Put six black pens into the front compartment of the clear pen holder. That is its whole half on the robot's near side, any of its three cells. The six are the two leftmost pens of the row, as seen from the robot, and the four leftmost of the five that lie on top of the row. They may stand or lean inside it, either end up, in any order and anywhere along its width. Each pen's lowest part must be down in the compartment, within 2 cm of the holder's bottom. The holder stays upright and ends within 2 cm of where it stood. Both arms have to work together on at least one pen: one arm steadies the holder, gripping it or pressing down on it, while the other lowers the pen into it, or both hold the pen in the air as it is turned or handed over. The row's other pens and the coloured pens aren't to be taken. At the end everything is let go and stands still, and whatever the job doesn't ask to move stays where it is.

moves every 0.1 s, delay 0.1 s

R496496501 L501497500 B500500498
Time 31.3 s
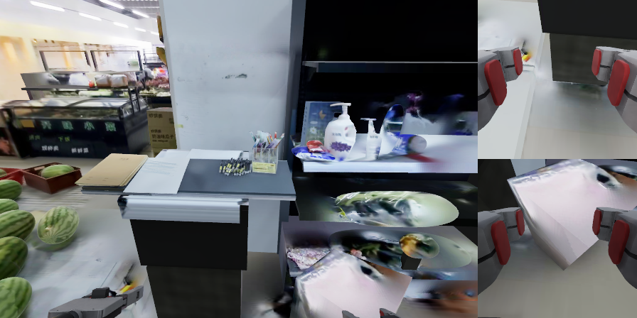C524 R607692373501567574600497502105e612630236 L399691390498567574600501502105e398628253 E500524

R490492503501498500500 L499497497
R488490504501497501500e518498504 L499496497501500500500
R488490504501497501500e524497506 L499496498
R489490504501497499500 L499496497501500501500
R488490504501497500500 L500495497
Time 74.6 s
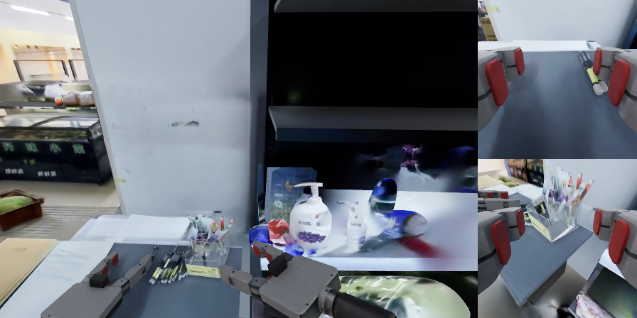C524 R498633368439538570575501566106e601627265 L403661393512524596599501488106e367626240 E500524

L489499501
L492497501
L496496501
L500494500
L502493499
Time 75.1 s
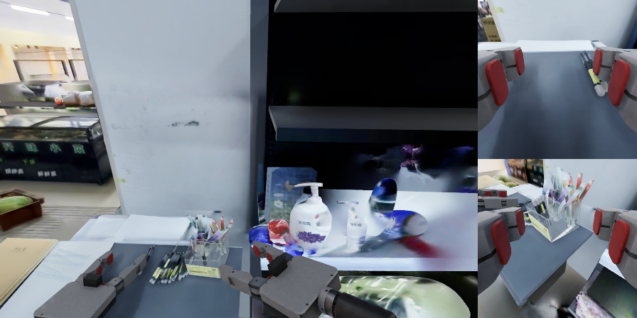C524 R498633368439538570575501566106e601627265 L399660394511524596599503488105e364625240 E500524

L506495497
L508498496
L509499496
L508499496
L507499496
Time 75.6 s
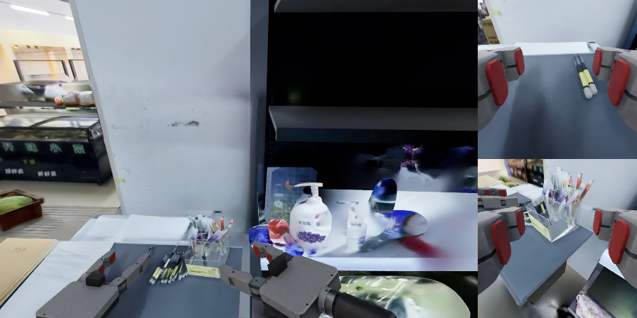C524 R498633368439538570575501566106e601627265 L402658393511524596599503487105e368627238 E500524

L506499497
L506499498
L505499498
L504499497
L504499497
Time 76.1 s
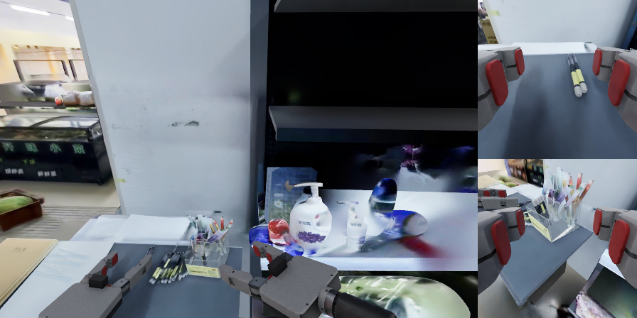C524 R498633368439538570575501566106e601627265 L405658391511524596599503488105e371629236 E500524

L504499498
L507495497
L511490495
L507493497
L503498499
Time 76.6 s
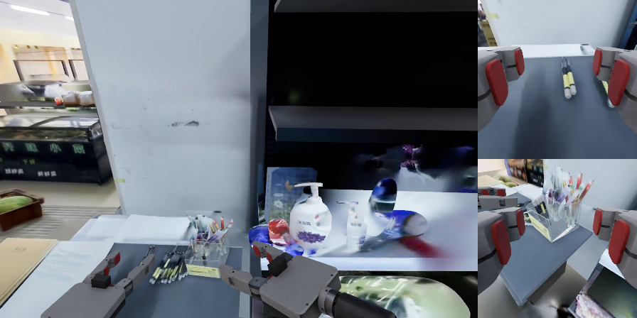C524 R498633368439538570575501566106e601627265 L409655389511524596599503487105e373629234 E500524

hold
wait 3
L501501499500500499463
L503504498500500499463
L504505498500500500471
L504506498500500500476
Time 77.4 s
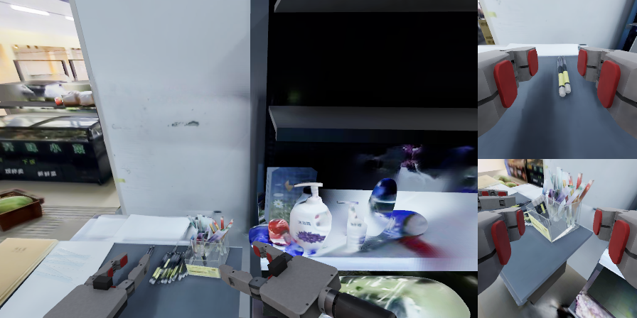C524 R498633368439538570575501566106e601627265 L410656389512523596599502487064e374630234 E500524

L503507498500500500508
L503508498500500501495
L502507499
L500507500
L500505500
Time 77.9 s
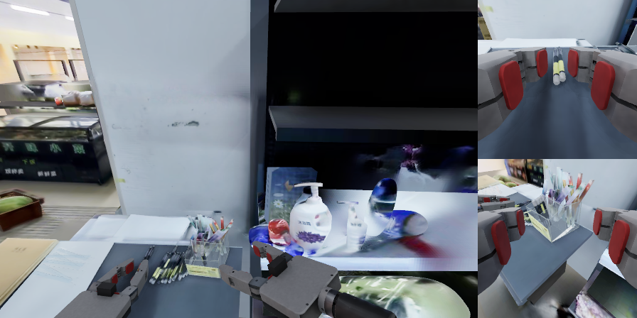C524 R498633368439538570575501566106e601627265 L412661387512524596599502487035e376630233 E500524

L500504500
L500503500
L500503500
L500502500500500500495
L500500501500500500493
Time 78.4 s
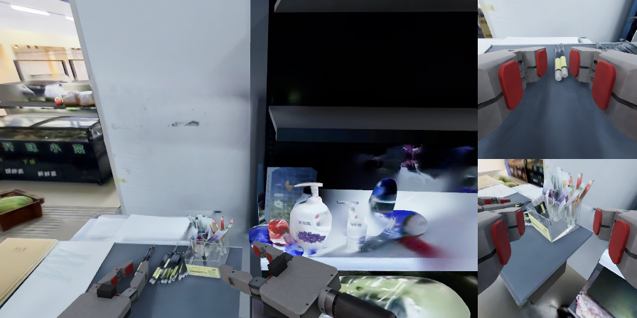C524 R498633368439538570575501566106e601627265 L412663388511524596599503488038e374630235 E500524

L501499501500500499493
hold
L501500501
hold
L500499501500500500493
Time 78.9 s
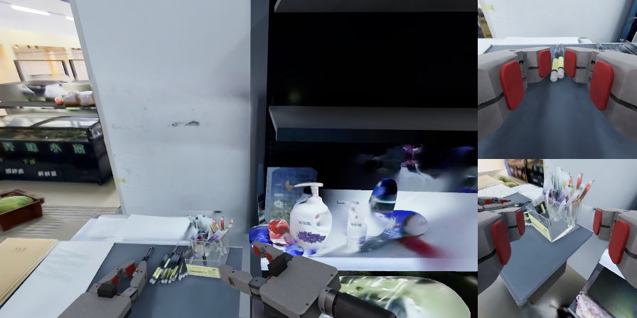C524 R498633368439538570575501566106e601627265 L412663388511524597599502488023e374630236 E500524

L500499501500500500494
L500499501500500500505
L501499501
hold
L500499501
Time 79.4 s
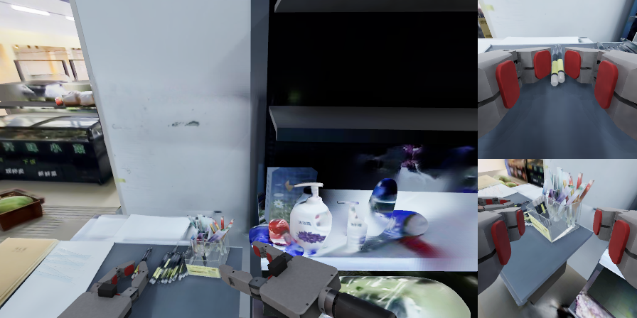C524 R498633368439538570575501566106e601627265 L412663388511524597599503488015e374630236 E500524

L500496501
L501492501
L500483501
L500476500
L500485500
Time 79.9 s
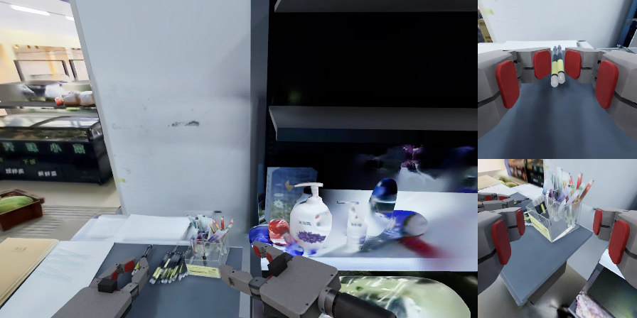C524 R498633368439538570575501566106e601627265 L412658389512524596599503487015e377631234 E500524

L502497500
hold
hold
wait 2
R495500502499501499477 L501497500499500498500
R490501505499501499477 L503496499498500497500
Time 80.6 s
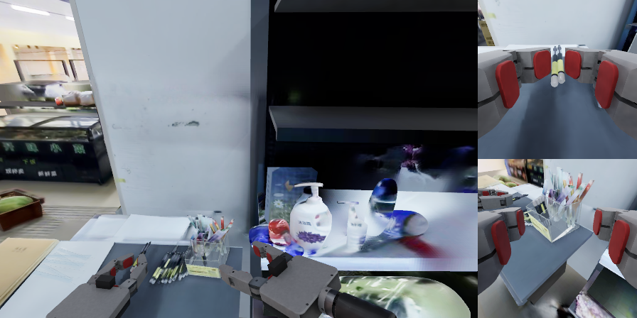C524 R498633368439538570575501566106e601627265 L412655389511523597599502488015e378631233 E500524

R491499504 L503497499
R492500505499501500468 L504495498497500496500
R489501506499501499471 L506492497495499493500
R487500506 L509491497496500492500
R492500504499500500500 L506494499498500495500
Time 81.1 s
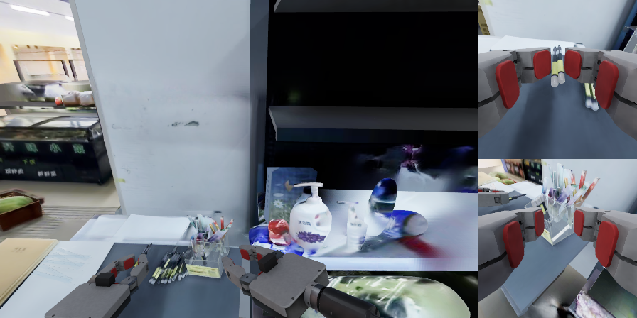C524 R493635372441540570576500564049e595626268 L414654387513529595599491489015e372629237 E500524

R493500504499501499475 L505493498496499494500
R490500505499501499476 L508490497494499491500
R489501505 L511489497494500490500
R494500504 L507493498496500494500
R495500504499500499491 L506492498496499495500
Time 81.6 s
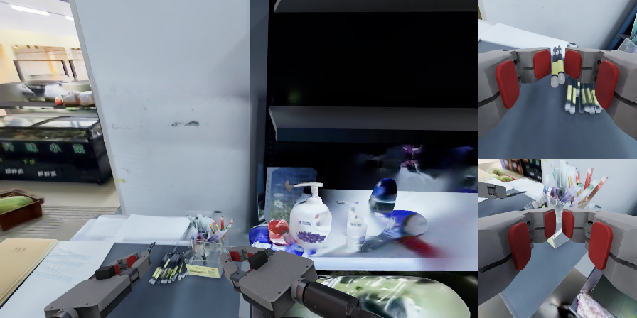C524 R488636374442542570577500564019e589624271 L418650386516535592597476492015e367627242 E500524

R492500505499501499491 L508489498494498492500
R491499505e488498500 L510487498494499490500
R495500503 L506492498497500494500
R496500503 L506492498496499495500
R494501504 L507490497494498492500
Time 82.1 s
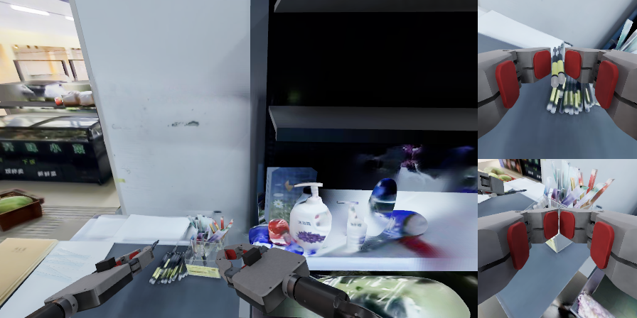C524 R485636376443543570578500563008e586623272 L421645385519540590593464496015e365625248 E500524

R494502505 L509487498494498490500
R497500503 L506492499496498494500
R497499503 L507491499496498495500
R495500504 L508489497494498492500e499491520
R494500504 L510487497494498491500e498489521
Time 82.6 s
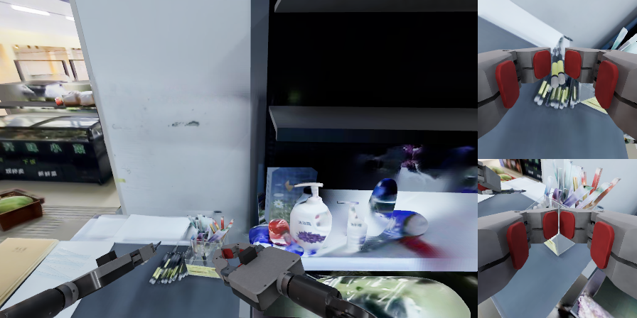C524 R483637378443543570577500563008e583622273 L425641384522548585587451506015e366623257 E500524

R497500503 L505492499496499495500
R498500503 L506491499496498495500
R496500503 L508490498493497492500
R495500503 L510487498493497491500
R497500502 L506491499496498495500
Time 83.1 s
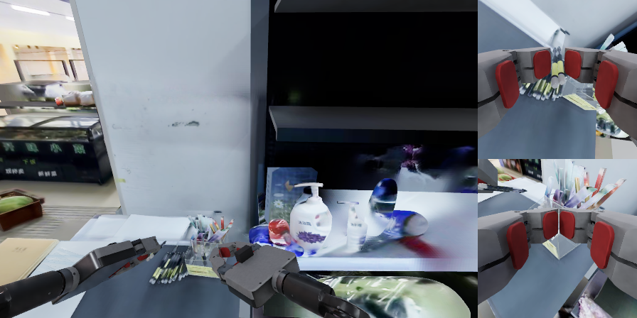C524 R481638379443543570577500563008e582621274 L429638382525554580580442514015e367619266 E500524

R498500502 L506490499497498495500
R497500503 L507490497494497493500e483469523
R497500503 L509487497492497492500e484468528
R498500502 L502491500496498497500e499488518
R498500502 L506490500496497495500
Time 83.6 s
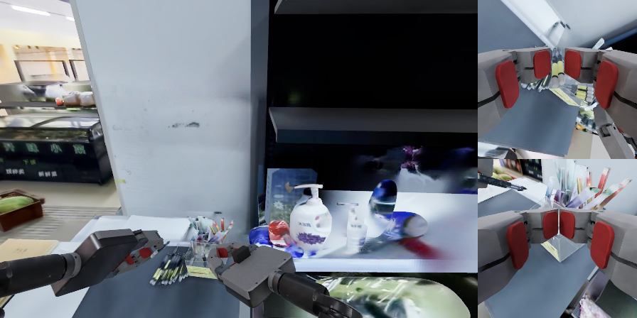C525 R485639381444544571578500562008e585620273 L439633381530560575571434525015e368609278 E500524

R498499503 L508490497493496493500
R497499503 L509486498493496492500
R498500501 L506490500496498495500
R499500501 L507491499495497495500
R498501502 L508490498491494492500
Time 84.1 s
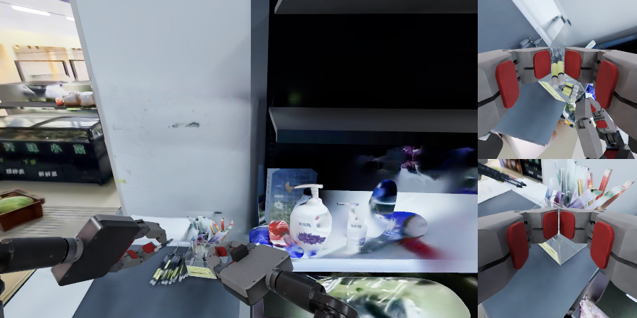C525 R484639382444543571578500562008e584619273 L442629380531565569561430538015e372604285 E500524

R498501502 L508490500493496493500
R498500502 L508491501492495493500
R498501502 L508492501488493490500
R498502502 L509490502488492490500
R498502502 L508491502488491490500e519484518
